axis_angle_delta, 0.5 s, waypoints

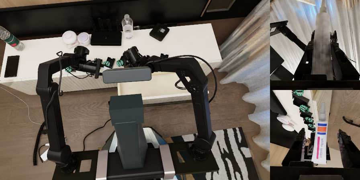R 378 8 314, 35 43 -84, -94 12 -33, 52. L 388 86 312, -15 -93 -32, 91 -26 31, 31. Camera 33 -22 1073, 30 -1 -95, -9 -100 -1

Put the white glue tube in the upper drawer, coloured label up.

right position: -0.4 0.9 0.4; rotation: 0.30 0.65 -0.70 2.3; gripper: 5.2
left position: -0.1 -0.9 0.3; rotation: -0.86 0.51 0.02 1.6; gripper: 1.2
